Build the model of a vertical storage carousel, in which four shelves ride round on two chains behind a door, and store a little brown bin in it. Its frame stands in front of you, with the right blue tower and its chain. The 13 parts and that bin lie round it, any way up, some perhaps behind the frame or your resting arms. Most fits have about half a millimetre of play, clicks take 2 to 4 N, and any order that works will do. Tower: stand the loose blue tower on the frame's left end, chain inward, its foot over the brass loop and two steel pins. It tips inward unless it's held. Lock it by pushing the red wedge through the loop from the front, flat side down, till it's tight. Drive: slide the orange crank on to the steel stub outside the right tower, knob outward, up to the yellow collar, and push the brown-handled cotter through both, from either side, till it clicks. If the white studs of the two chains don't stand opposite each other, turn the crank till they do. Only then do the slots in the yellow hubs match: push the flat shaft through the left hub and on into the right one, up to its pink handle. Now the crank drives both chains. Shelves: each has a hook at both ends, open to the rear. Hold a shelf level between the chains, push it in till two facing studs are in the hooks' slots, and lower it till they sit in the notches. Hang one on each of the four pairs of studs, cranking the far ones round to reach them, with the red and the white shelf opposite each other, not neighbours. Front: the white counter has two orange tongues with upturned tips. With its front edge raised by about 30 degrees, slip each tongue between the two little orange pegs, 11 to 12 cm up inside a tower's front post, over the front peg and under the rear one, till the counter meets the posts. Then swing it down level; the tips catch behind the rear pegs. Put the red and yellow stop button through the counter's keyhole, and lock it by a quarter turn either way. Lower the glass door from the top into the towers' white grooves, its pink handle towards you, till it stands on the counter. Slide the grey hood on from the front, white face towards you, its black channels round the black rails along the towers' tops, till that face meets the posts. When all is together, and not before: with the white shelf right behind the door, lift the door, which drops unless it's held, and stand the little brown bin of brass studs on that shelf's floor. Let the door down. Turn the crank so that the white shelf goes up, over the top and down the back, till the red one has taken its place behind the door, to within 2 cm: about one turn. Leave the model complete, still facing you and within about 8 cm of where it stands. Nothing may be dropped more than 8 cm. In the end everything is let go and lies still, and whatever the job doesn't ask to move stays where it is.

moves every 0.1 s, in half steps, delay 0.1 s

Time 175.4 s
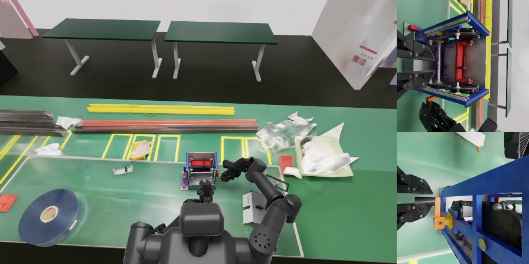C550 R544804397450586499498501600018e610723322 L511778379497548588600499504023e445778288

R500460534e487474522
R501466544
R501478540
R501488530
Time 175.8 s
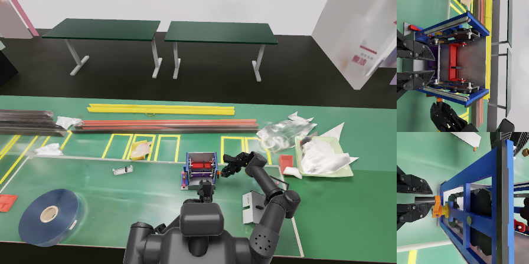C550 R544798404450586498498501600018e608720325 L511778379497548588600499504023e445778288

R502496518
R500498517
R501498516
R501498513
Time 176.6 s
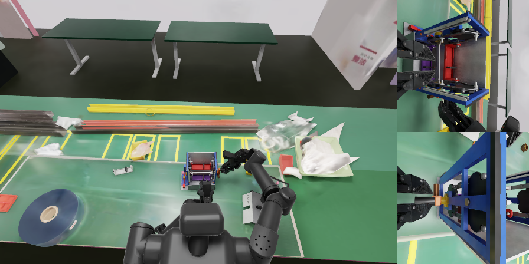C550 R544797408449586499499501600018e605720328 L511778379497548588600499504023e445778288

hold
L470512501498498499508
L443522501497496498508
L426530501496492499507
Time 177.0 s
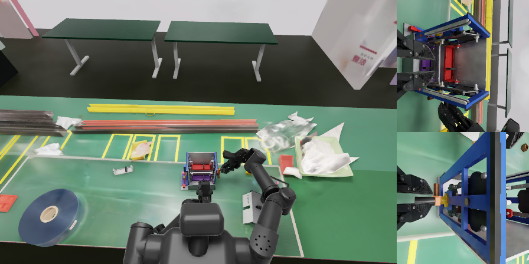C550 R544797408450586499499501600018e605720328 L506780380496548588600498505028e442778286

L451520500496494499500e481502465
L450520499e482502460
L439524496496496499500
L425530499496492502500
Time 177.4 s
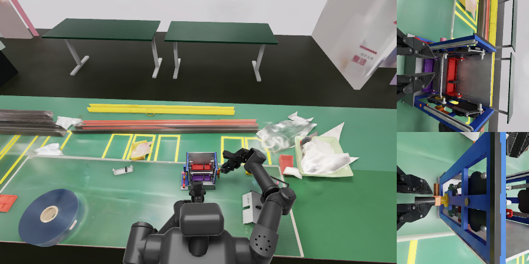C550 R544797408450586499499500600018e605720328 L495784380494550586600498508031e435778280

L451520500
L450518502499496502500
L439520503499496502500e469492471
L427524507498496503500e464490467
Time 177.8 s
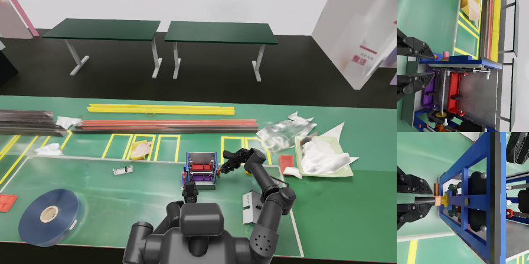C550 R544797408450586499499500600018e605720328 L484788381491551586599498512031e428777276

L447520502
L447516509499496504500
L440516516501496506500
L428516523501496506500
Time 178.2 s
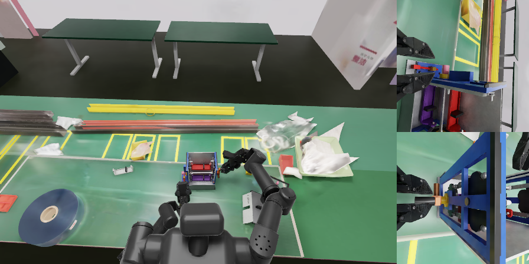C550 R544797408450586499499500600018e605720328 L474791383488551585599500513031e423775273

L449514513
L449514510499496504500e484492484
L440518512499496504500e483492483
L425522516500494507500
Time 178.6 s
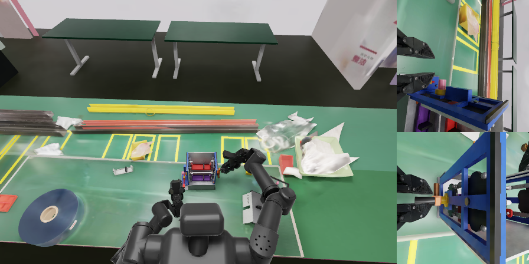C550 R544797408450586499499500600018e605720328 L461793387485550585599503516031e417773271

L446516511499496504500
L449516510499496504500
L439518513499496504500
L425520516498494506500
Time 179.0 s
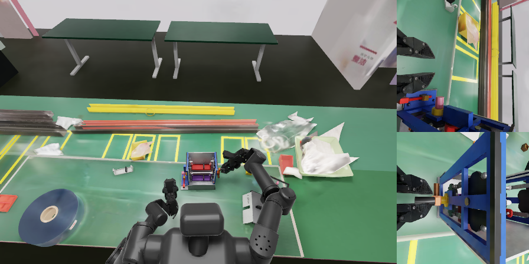C550 R544797408450586499499500600018e605720328 L450796390481549585598506519031e412771269

L449514510
L451514510500496503500e491494489
L440518512500498503500e488492489
L424522515498496506500
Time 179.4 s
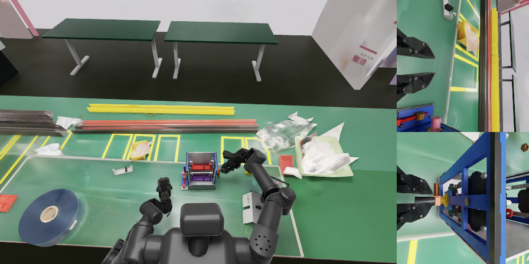C550 R544797408450586499499500600018e605720328 L439799393478549585598507521031e408768268

L444514510498496506500
L449514510
L442518513499498502500
L424520515498494503500
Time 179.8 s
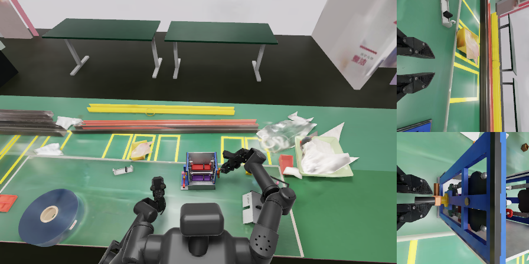C550 R544797408450586499499500600018e605720328 L427802396475548584597510523031e405766268

L450514509
L447514509498498503500
L440518512
L424518515499496504500e492494497
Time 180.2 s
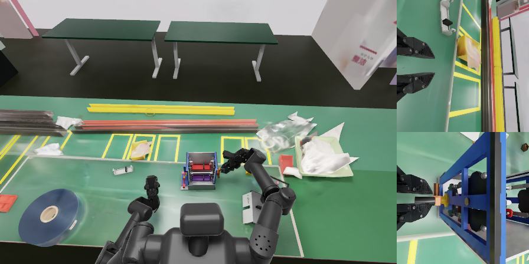C550 R544797408450586499499500600018e605720328 L417804399474549583596511524031e402765268

L447514509e502500497
L448514508
L440518509
L423518512499496502500
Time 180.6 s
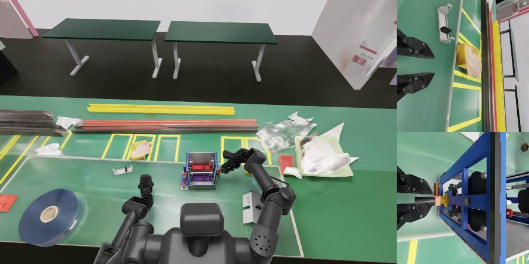C550 R544797408450586499499500600018e605720328 L404807402472548583596512525031e400763268

L448514508
L450510509
L439512513500498497500
L422514514e495496511
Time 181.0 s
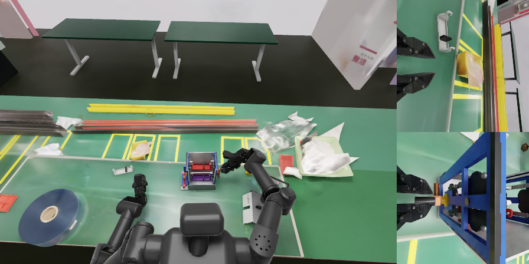C550 R544797408450586499499500600018e605720328 L392811404471549582596512526031e398762269

L446508511
L447510509500498497500
L441514515
L428512515500498497500
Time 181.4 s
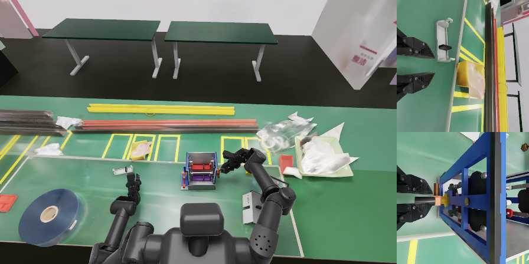C550 R544797408450586499499500600018e605720328 L381814407472550582596510527031e397761272

L446508511
L456506511502500494500
L465508512503504492500
L464506509502502494500
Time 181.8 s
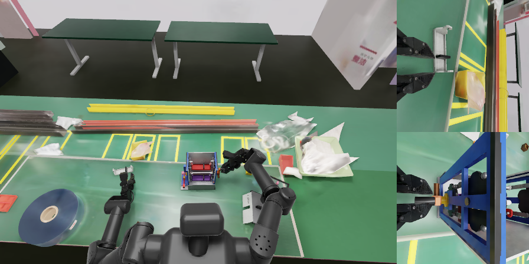C550 R544797408450586499499500600018e605720328 L372815409475550583597505526031e395760274

L470506508501502496500
L477504508501502496500
L481502506
L485502504500502497500
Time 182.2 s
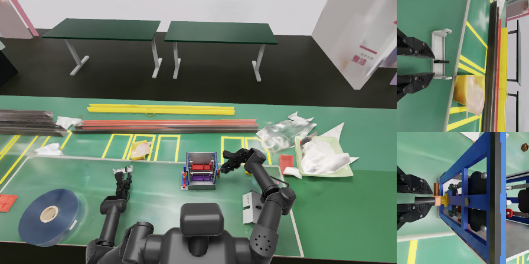C550 R544797408450586499499500600018e605720328 L367817410478551583597502524031e394759277

L487500505
L485500504501500498500e503504507
L487500505502500497500e505504506
L488504504
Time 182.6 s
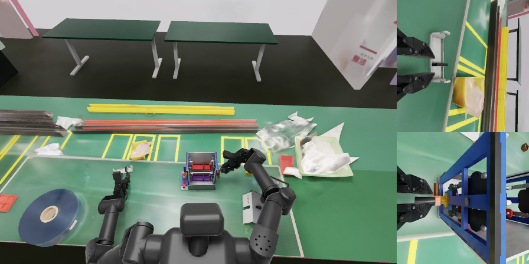C550 R544797408450586499499500600018e605720328 L365817411480551584597501523031e394759278

L492502501
hold
hold
hold
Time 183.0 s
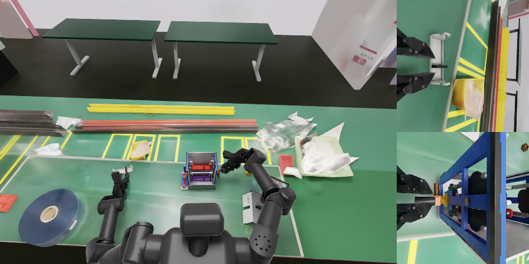C550 R544797408450586499499500600018e605720328 L364817412480551584597500524031e395759280

L499514519
L495528535501502498500
L499522529
L497516525
L498516528
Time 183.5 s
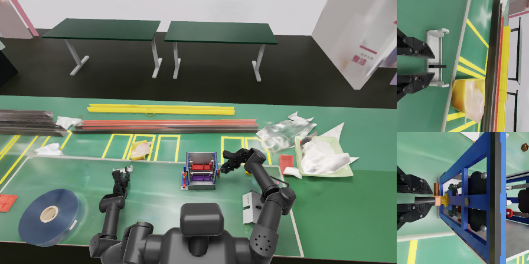C550 R544797408450586499499500600018e605720328 L363821416481550584597499523031e396760285

L498516528
L497512522
L497510518
L500508514
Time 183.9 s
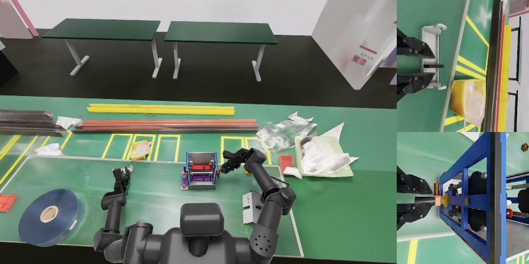C550 R544797408450586499499500600018e605720328 L362824421481550584597499523031e398760291

L501508513
L501506513
L500506510
L499504509
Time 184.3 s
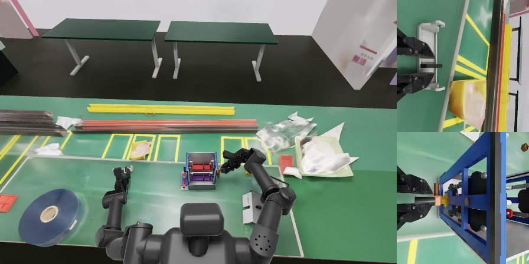C550 R544797408450586499499500600018e605720328 L362825424481550584597499523031e399761294

L499506509
L501504506
L503502502
hold
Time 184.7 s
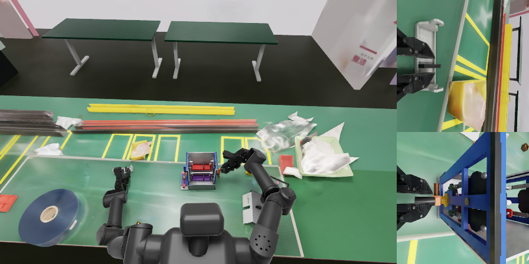C550 R544797408450586499499500600018e605720328 L361826425481550584597499523031e400760296

hold
L502500501500500500468
L502500501500500500468
L502500501500500500478
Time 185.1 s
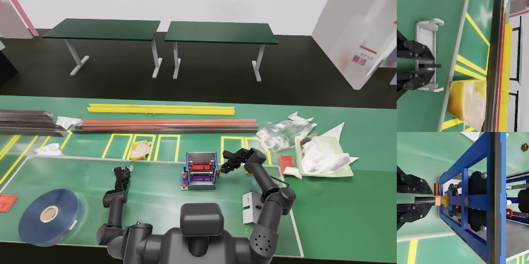C550 R544797408450586499499500600018e605720328 L361826425481550584597499523008e400760296

L500500500500500500493
L500502500500500500493
L500502500500500500492
L500466500
L501430498
L521434491504494501492
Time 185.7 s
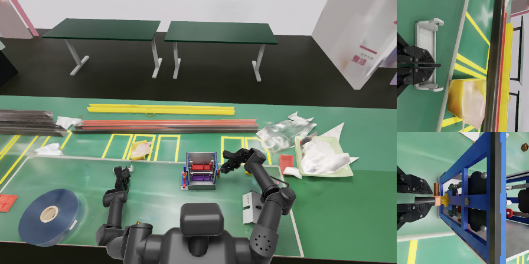C550 R544797408450586499499500600018e605720328 L362823425481551584597498523008e399761294

L547462479507488497492
L572494467505486493492
L569492468502490494492
L570488471501496491492
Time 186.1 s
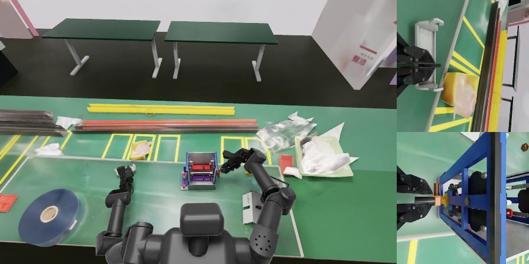C550 R544797408450586499499500600018e605720328 L374816420475549583595495532008e401764285

L564488472500496493492e531524463
L541492480e526518477
L543492481499498494492
L549490476497498493492
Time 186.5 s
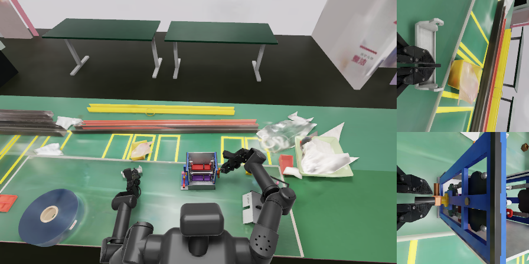C550 R544797408450586499499500600018e605720328 L384814415475551582594492534008e406767279

L567492471497500493492
L541494480
L543494481496500495492
L554494475493500495492
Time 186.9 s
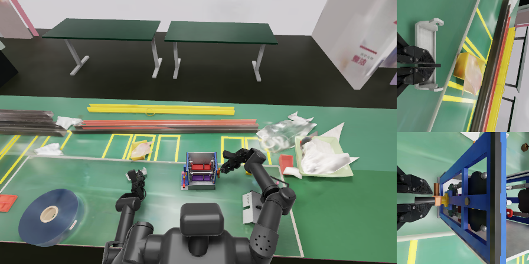C550 R544797408450586499499500600018e605720328 L395813410476554581593489535008e409769275

L568490472495502497492
L545494481
L547496479495502497492e524512487
L554494472492502497492e529512486
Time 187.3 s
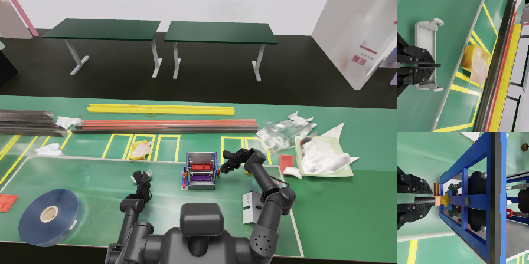C550 R544797408450586499499500600018e605720328 L406812406478558579593488534008e412771272

L565490470494502498492
L540492482
L547496479496504499492
L554494472492504501492
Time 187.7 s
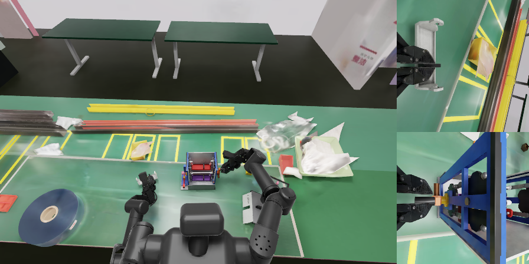C550 R544797408450586499499500600018e605720328 L416811401479561577593489534008e417773270

L571492469492506501492
L545492481497504500492
L545494481496506502492
L554494472492506504492
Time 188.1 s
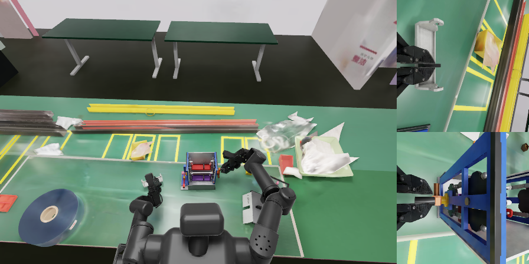C550 R544797408450586499499500600018e605720328 L426810395480564574595493531008e420774269

L571492469493510503492
L545492481497506500492e494498498
L544494479496506502492e491496499
L553492474495508507492
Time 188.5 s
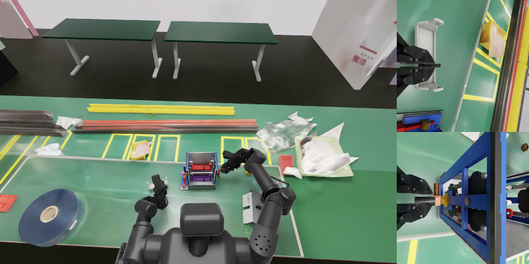C550 R544797408450586499499500600018e605720328 L436809391483567573596495528008e421774268

L571490469495512507492
L547492479497508505492
L545492481498508506492
L556488476498510506492e501500506
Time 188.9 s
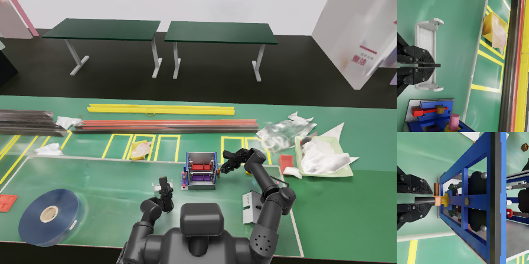C550 R544797408450586499499500600018e605720328 L446808385484568571598501522008e423775268

L572488470497512505492e503502507
L543490484499508504492
L546490483501510506492
L557488479500510507492
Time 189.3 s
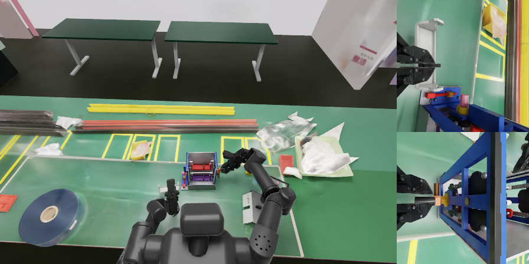C550 R544797408450586499499500600018e605720328 L457806381485569571599505516008e424775269

L573488473501514506492
L546490486500510503492e505502506
L548490487502508501492
L557486491505508503492
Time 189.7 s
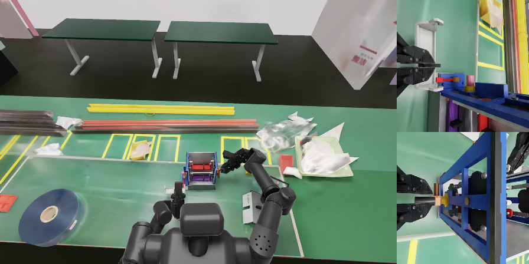C550 R544797408450586499499500600018e605720328 L469804376488568572599509508008e427776270

L576488485505510503492
L550490491503506502492
L549490496504504498492
L558486501508502499492
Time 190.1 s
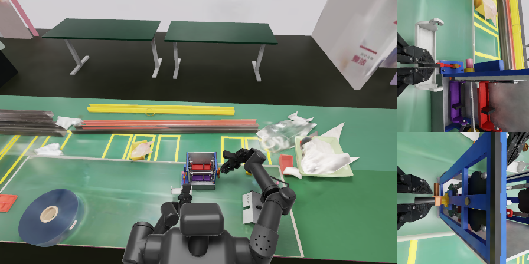C550 R544797408450586499499500600018e605720328 L480802375490565575599510504008e432777272

L576484500508504499492
L550490498
L548488505508502496492
L557484509512500494492
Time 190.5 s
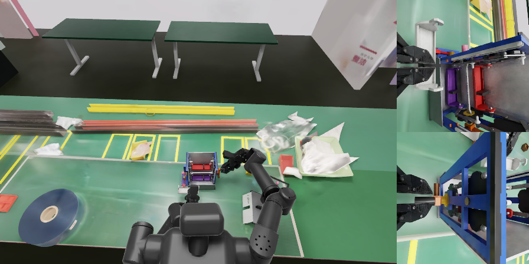C550 R544797408450586499499500600018e605720328 L491799375492561579600509504008e437778274

L573484505511502491492
L551488504507502493492
L541490504506502495492
L536490508508500496492
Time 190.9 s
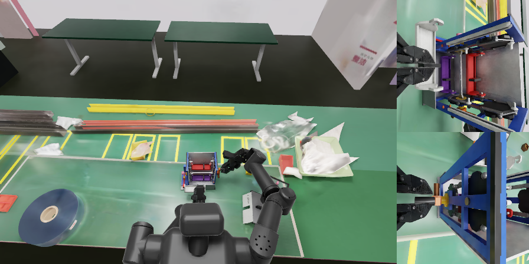C550 R544797408450586499499500600018e605720328 L502796376495556582600504503008e441778275

L535492505506502495492
L529494504505502493492e499500519
L523492506505500496492e496500519
L515494506506500499492
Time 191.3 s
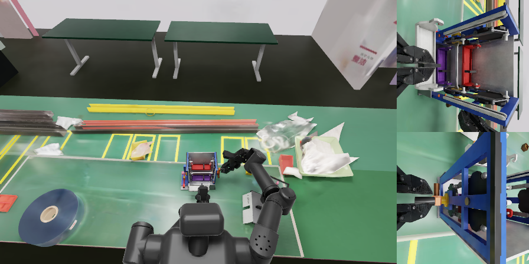C550 R544797408450586499499500600018e605720328 L509795377498553585600499503008e443778277

L512496504
L513498502502502497492
L512496504
L512496504504500498492
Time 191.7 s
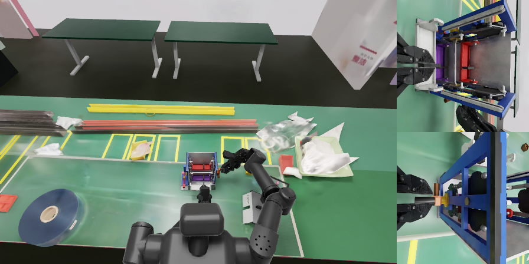C550 R544797408450586499499500600018e605720328 L511794377499552586600498502008e443778279

L511496505e495500518
L509500501e493500517
hold
hold
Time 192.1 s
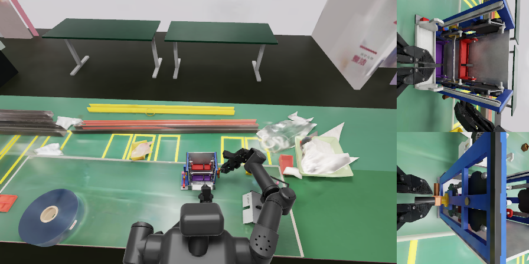C550 R544797408450586499499500600018e605720328 L513794377500551586600497502008e443778281

L496500502
L496500502
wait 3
L498500520
L498498538
L497496542
L499496533
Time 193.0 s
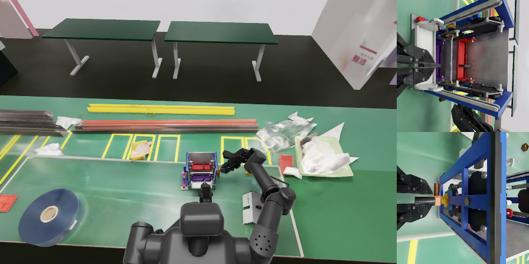C550 R544797408450586499499500600018e605720328 L512794382499550586600498502008e443778283

L499498526
L501498523e495496531
L502500518e493496531
L500498517
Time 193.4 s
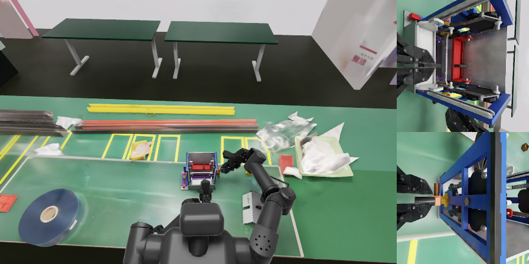C550 R544797408450586499499500600018e605720328 L512793388499550586600497502008e443778288

L502500511
L502500511
L501500513
L502498511e493496524
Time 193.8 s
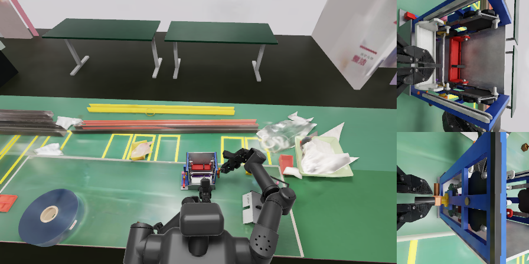C550 R544797408450586499499500600018e605720328 L512793390499550586600498502008e443777291

L502498504e493496520
hold
hold
hold
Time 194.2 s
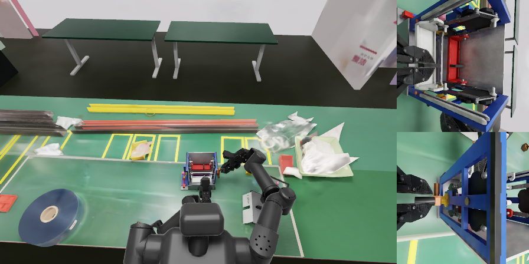C550 R544797408450586499499500600018e605720328 L512793391500550586600497502008e442777293

hold
L501502506
L500502510
L502500511
L501498513
L502500514
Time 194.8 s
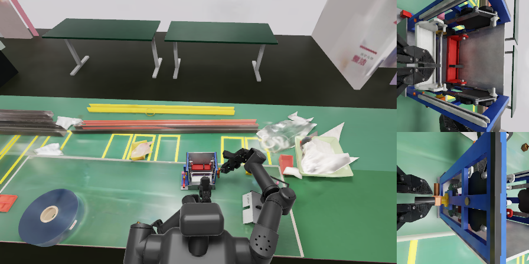C550 R544797408450586499499500600018e605720328 L512794392499550586600498502008e442776295

L502500511e496494524
L502498511e493494524
L500498514
L501500513
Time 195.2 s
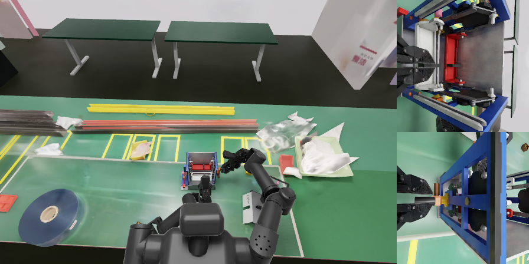C550 R544797408450586499499500600018e605720328 L512793395499550586600498502008e441776298

L502500511
L501498513
L502498511
L501498513e495492521
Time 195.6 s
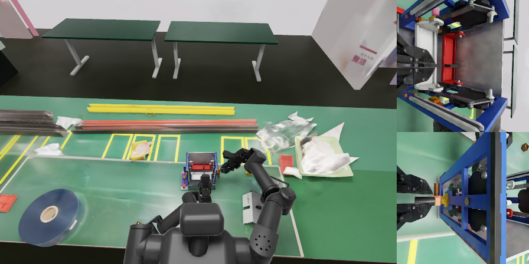C550 R544797408450586499499500600018e605720328 L512794397499550586600498502008e441775299

L501500513e493492524
L498498513
L501500506
hold
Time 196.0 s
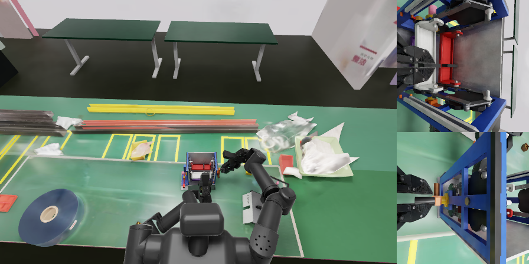C550 R544797408450586499499500600018e605720328 L512793399499550586600497502008e440774302

hold
hold
hold
R500500500500500500523 L500506500
R500502500500500500523 L501510498
